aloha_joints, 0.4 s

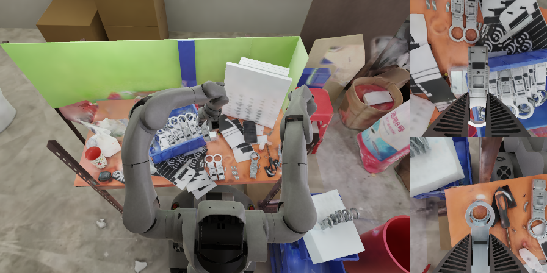R joints 38 -2 154 -46 -25 67 -48, 499 -384 82, -16 4 -99, 8 100 3, 31. L joints -59 8 137 -84 -20 -15 -62, 575 67 209, 25 19 -95, -29 95 12, 31. Camera -171 36 1246, 54 2 -84, 3 -100 0
[-1.022, 0.132, 2.382, -1.472, -0.344, -0.257, -1.089, 0.26, 0.658, -0.037, 2.681, -0.806, -0.437, 1.172, -0.840, 0.26]

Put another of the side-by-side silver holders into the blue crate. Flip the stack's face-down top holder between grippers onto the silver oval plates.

[-0.978, 0.108, 2.465, -1.337, -0.325, -0.274, -1.086, 0.00, 0.658, -0.037, 2.681, -0.806, -0.437, 1.172, -0.840, 0.00]
